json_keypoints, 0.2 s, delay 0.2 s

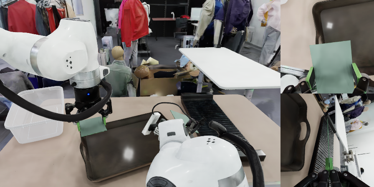R 362 -151 131, 88 -39 -28, 10 -41 91, 2. L 374 182 143, 5 2 -100, 34 -94 0, 80. Camera -135 33 533, 89 -3 -46, -4 -100 0
{"right": {"points": [256.7, -103.9, 164.5, 360.8, -146.4, 121.1, 363.1, -155.4, 141.0]}, "left": {"points": [368.2, 179.5, 262.6, 390.8, 134.7, 142.7, 357.1, 228.7, 142.8]}}

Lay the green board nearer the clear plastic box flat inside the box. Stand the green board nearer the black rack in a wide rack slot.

{"right": {"points": [278.7, -104.2, 162.3, 378.7, -161.0, 126.6, 377.2, -171.1, 144.1]}, "left": {"points": [395.2, 219.2, 262.4, 414.9, 193.7, 142.9, 394.4, 250.4, 142.6]}}
